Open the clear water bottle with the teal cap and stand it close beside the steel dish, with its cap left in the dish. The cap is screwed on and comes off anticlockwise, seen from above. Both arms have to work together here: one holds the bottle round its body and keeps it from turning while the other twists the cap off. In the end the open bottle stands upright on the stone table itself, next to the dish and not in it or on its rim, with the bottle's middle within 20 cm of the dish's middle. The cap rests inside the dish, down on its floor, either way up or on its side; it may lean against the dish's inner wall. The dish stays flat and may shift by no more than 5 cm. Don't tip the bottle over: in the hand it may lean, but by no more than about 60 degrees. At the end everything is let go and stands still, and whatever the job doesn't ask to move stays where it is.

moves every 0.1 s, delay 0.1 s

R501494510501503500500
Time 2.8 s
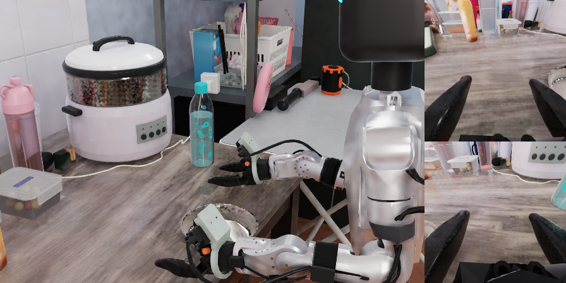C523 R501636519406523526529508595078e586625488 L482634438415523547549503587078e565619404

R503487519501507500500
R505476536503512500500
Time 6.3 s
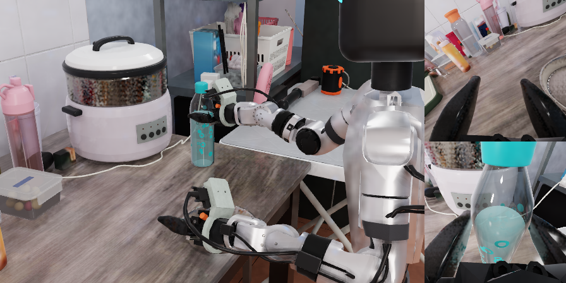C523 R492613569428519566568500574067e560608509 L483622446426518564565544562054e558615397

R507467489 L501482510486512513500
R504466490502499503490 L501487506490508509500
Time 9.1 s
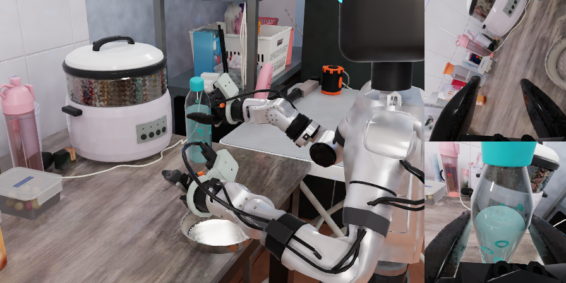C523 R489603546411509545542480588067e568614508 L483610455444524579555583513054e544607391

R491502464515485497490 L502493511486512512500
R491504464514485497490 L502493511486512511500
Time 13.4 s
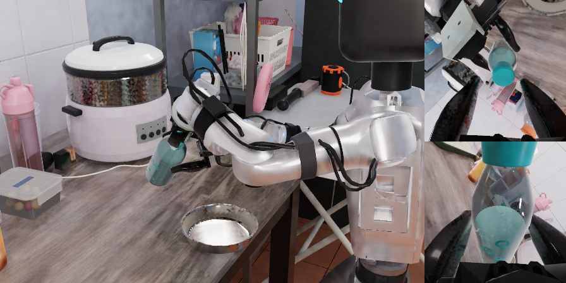C523 R476611495404513475473427563067e565611509 L484596481475567570457557430054e516576413

L494510504
L494508503
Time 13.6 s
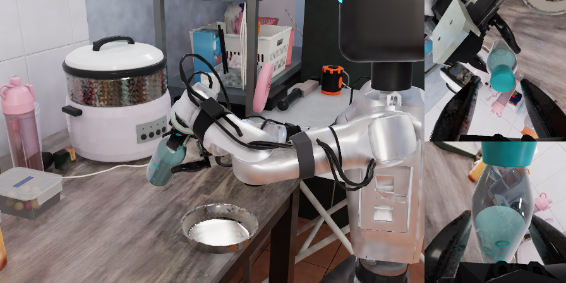C523 R476611495404513475473427563067e565611509 L483598483475568569457557429054e516577415

L495508504
L497507503
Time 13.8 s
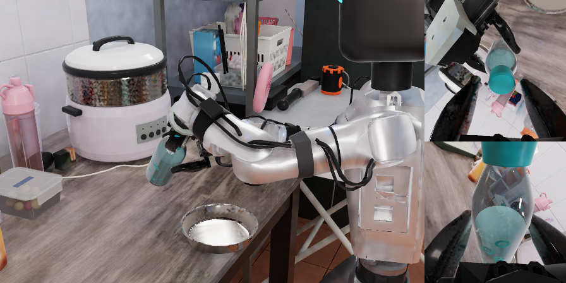C523 R476611495404513475473427563067e565611509 L482599484475568569457557429054e516577416

L497504500499500501460
L498502499499500501460
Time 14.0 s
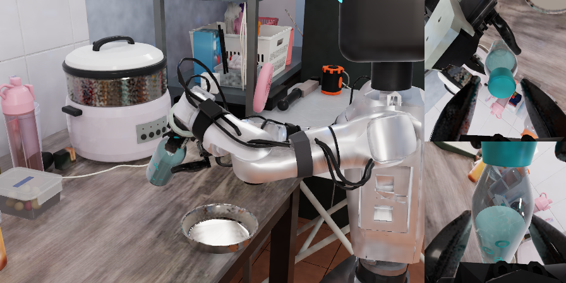C523 R476611495404513475473427563067e565611509 L482600484475568569457557429048e516577417

L499502499498500501473
L500502500499500500480
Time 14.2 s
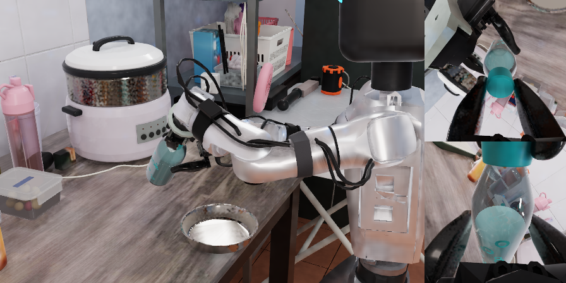C523 R476611495404513475474427563067e565611509 L482600484474568569458556429035e516577417

L500502500499500500480
L500501500499500500480
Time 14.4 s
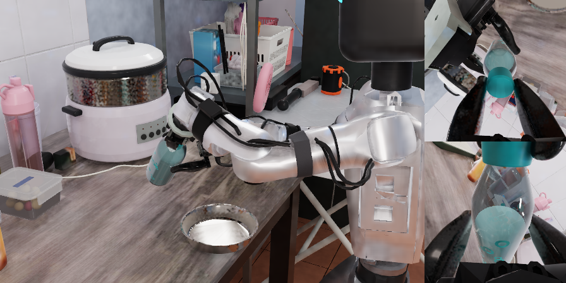C523 R476611495404513475474427563067e565611509 L482600484474568569458556429035e516577417

L500501499501495495490
L500500498504489489490
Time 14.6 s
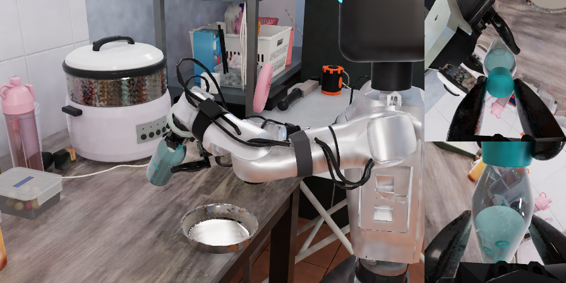C523 R476611495404513475473427563067e565611509 L482600484474568569458556429035e516577417

L500499499510476475490
R500498500 L499498499515465464490
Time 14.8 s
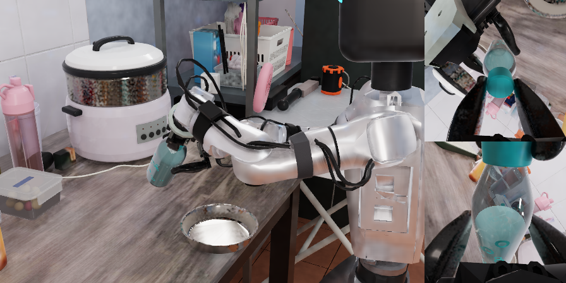C523 R476611494404514474473427563067e565611509 L482601484474569568468560427035e517578417

R500498500 L499499499517459458490
R500497500 L498496498518458457490
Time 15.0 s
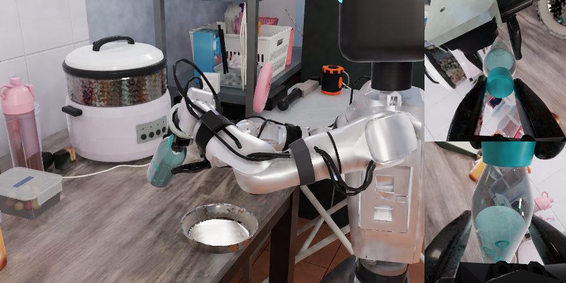C523 R476612495404514475473427563067e565611509 L482601484474568568498570429035e517582417

R500498499 L499498497517458456490
R500498499 L499499497517457456490
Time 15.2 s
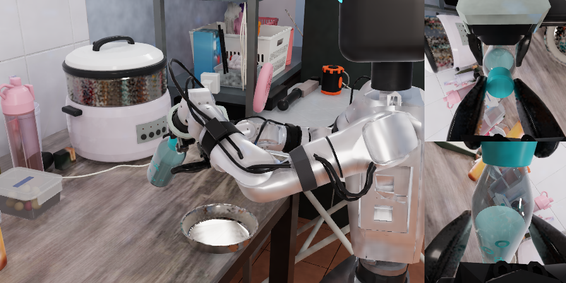C523 R476612495404514475473427563067e565611509 L482601484474568569534573440035e518586418

L498499496517456456490
L498500496517457456490
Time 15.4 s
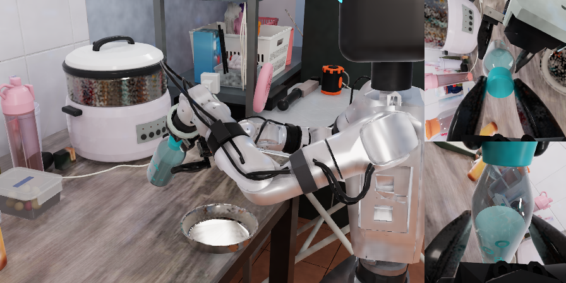C523 R476611495404514475474427563067e565611509 L482600485475568569566564461035e519589421

L499499493513466466490
R500498498 L501498493509475475490
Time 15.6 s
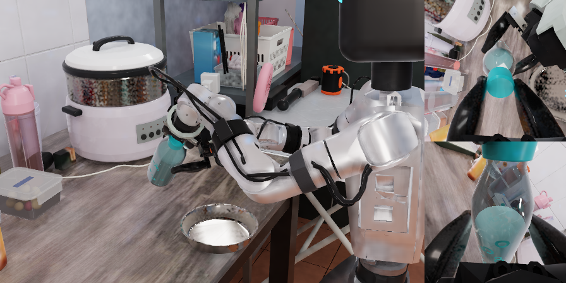C523 R476612495404514476474427563067e565611510 L482600484475568569587548485035e520589424

R500498497 L500498492504486488490
L499499493501493495490
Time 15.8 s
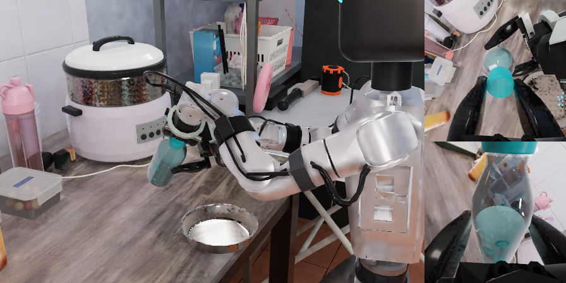C523 R476611495404514475473427563067e565611510 L482599484475567570593536499035e520589425

L499500495
L499500496
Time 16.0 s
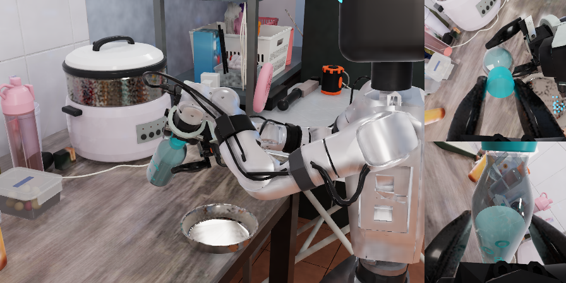C523 R476611494404513475473427563067e565611509 L482599483475567569594533502035e520589426

L498501497
L498501497
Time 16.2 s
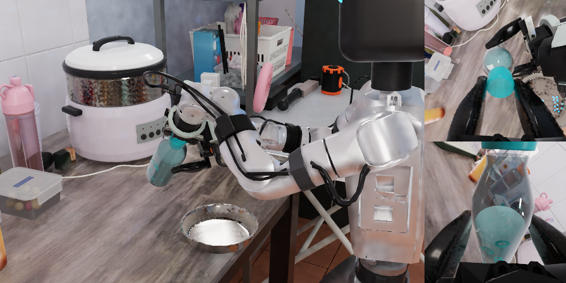C523 R476611494404513474473427563067e565611509 L483599483475567569594533502035e520589425

L498501497
L498501497
L498501497
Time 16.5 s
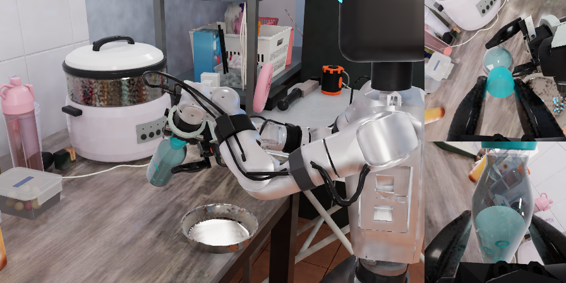C523 R476611494404513474473427563067e565611509 L483599483475568569594533502035e520589425

L498501498
L499501498
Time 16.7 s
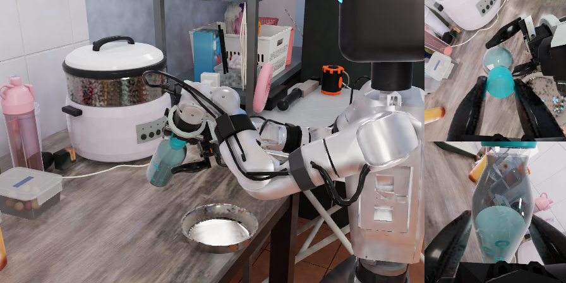C523 R476611494404513474473427563067e565611509 L483599483475568569594533502035e520589425

L499501498
L499501499
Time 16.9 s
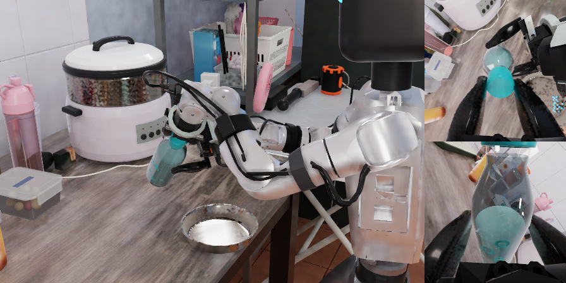C523 R476611494404513474473427563067e565611509 L483599483475568569594533502035e520589425

L499502499
L499502499
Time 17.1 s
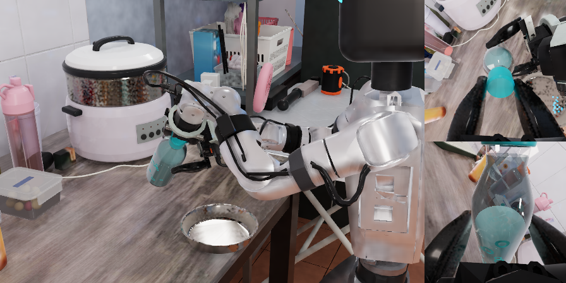C523 R476611494404514474473427563067e565611509 L483599482474568569594534502035e520589425

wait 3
L501497495
L502493491
L505488487
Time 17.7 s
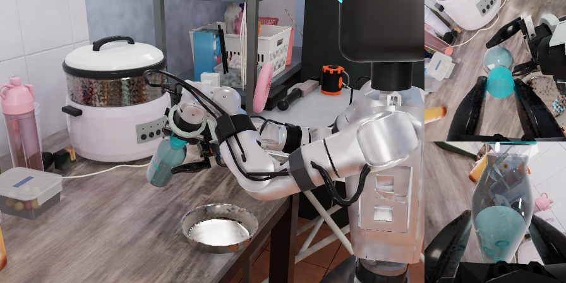C523 R476611494404514474473427563067e565611509 L483598482474568569594534502034e520589425

L505486486
R502497503497501500490 L505497484
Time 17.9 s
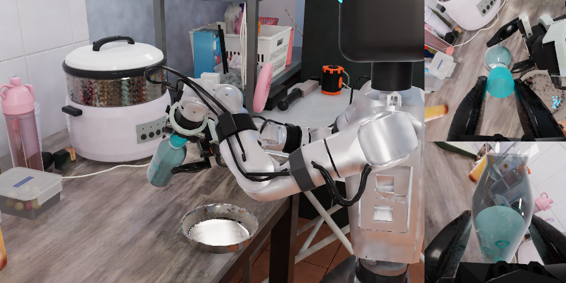C523 R476611494404513475473427563067e565611509 L483596479473568568594534503034e519589423

R504496505494502499490 L510506487501503498490e500504480
R507495507489504497490 L517516490501503497490e503510479
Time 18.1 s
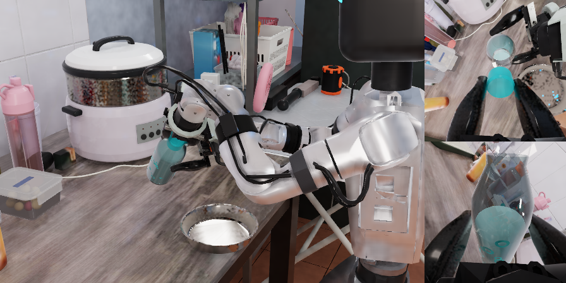C523 R476610495404512476475427564067e565611509 L482597474472569566594533506034e519589419

R509497510485505495490 L524522493500502495490
R508499508487505495490 L526521500501503495490
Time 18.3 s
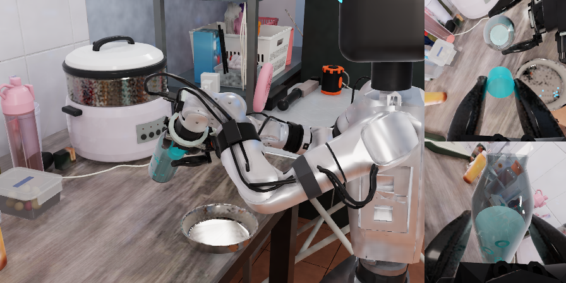C523 R477608497403511479477432569067e566612509 L484601471472570566595531507034e520591415

R508498507486505496490 L523520498500502496490
R509496507484505496490 L524522496500501495490
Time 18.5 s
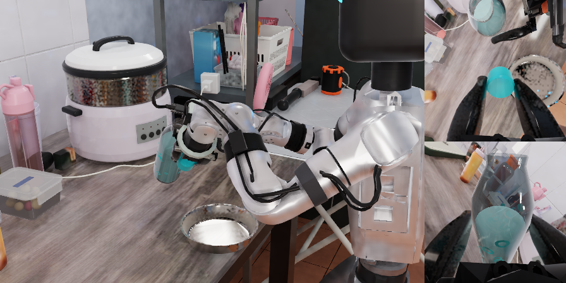C523 R478606500402511482479438576067e567612509 L488606470475572565596528507034e522594413

R508499505487503496490 L520517498500501497490
R508498507486504496490 L519518499500500497490
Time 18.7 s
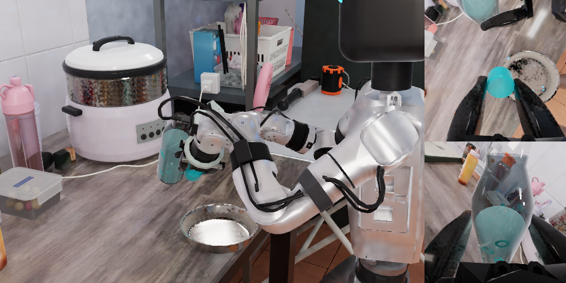C523 R479605501402511485481445582067e567613509 L492611468477573564597524507034e524597412

R509497507484504495490 L520523499500500496490
R511496509481506495490 L522529501500500494490
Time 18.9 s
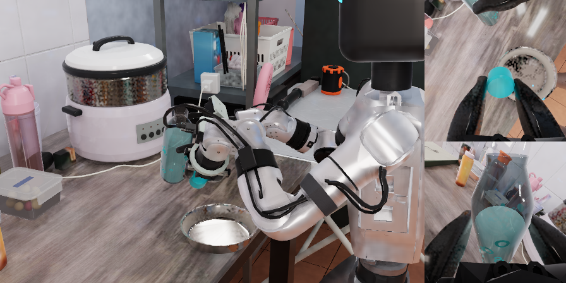C523 R480603503401511487484452586067e568613508 L494615467477574563597523509034e526600410

R512496510480506495490 L521528503499500494490e512514498
R512499509480506495490 L517527507499500493490e510512502
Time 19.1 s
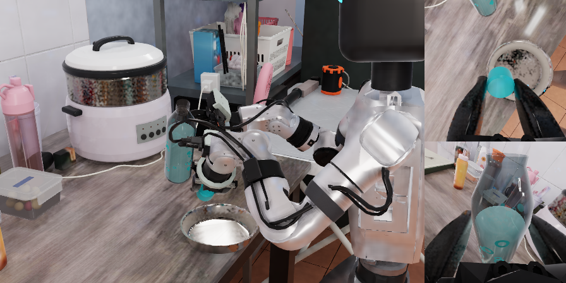C523 R482601506401511491488462592067e567614508 L498621466479576561598519510034e528603409

R512501509480506495490 L517528510499500492490
R512507509480505494490 L514528512499499492490
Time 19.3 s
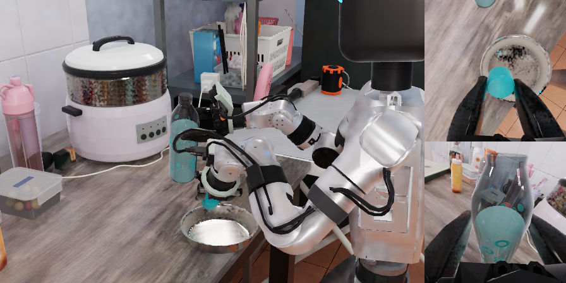C523 R483600509401512496492474596067e567614507 L500626466480578560598516512034e530605410

R512511507481505494490 L511526513499500493490
R511519504485503495490 L508523514499500494490
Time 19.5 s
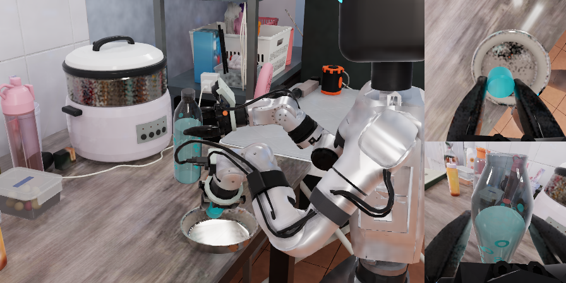C523 R485600511401514500497485599067e567615505 L502632467483580558598511514034e532607411

R509524499489501496490 L507522514500500494490
R506525496492499497490 L507519514500500494490
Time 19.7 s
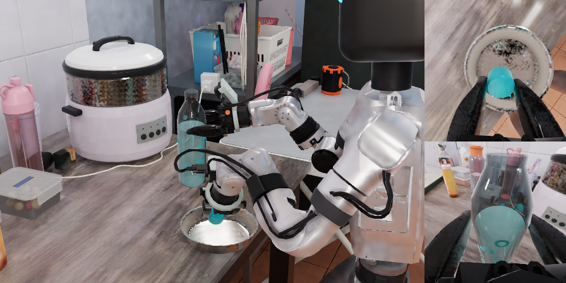C523 R487602514401516503502494600067e567616504 L502636469485581556599508515034e533608413

R503520493494497499490 L507516513500500495490
R501514491497496500490 L507510511501501496490
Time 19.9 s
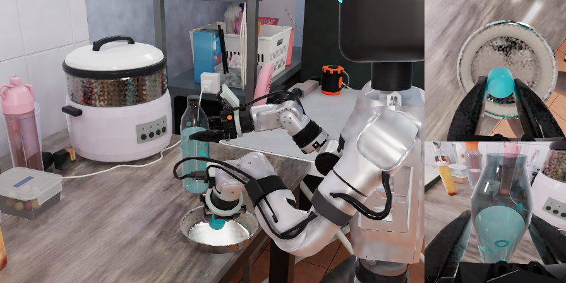C523 R488606515402518504504498600067e569618502 L503640470486582555598505517034e534609415

R500514490498496499490 L507507511501502497490
R500514489498496499490 L507506511502502497490
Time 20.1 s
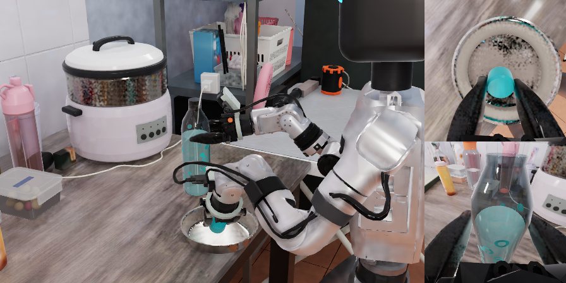C523 R489607515402517505505500600067e570619502 L503642471487583554598503518034e535610416

R500515489499495499490 L507506511502502496490
R500513489499495499490 L507503511502503497490
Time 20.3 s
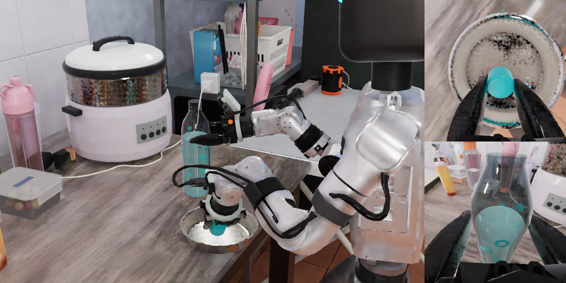C523 R489609515402517505505501600067e571619501 L503644471488584553598502519034e535610417

R499512488500495499490 L507503510502502497490
R499512487500495499490 L507502512503502498490
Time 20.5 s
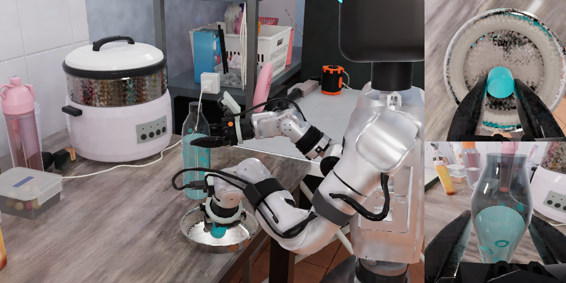C523 R489610516402517505506501600067e572619501 L503646471489584552598501519034e535610417

R499512486500494498490 L507501512503503498490
R499512487499494498490 L507500511503503497490
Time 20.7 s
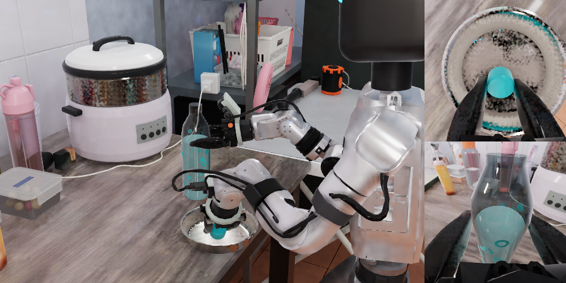C523 R489611516402517506506501600067e572620501 L503646472489585552598501520034e536611418

R500510487500494498490 L507500510503503497490
R500509487500495498490 L506498511503503498490
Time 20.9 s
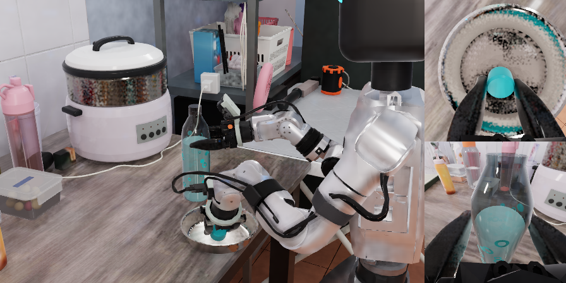C523 R489611516402517505505501600067e572620500 L504648472489585552598500520034e536611418

R500508487500495498490 L506495511504503499490
R500507487500495499490 L506495510504502499490
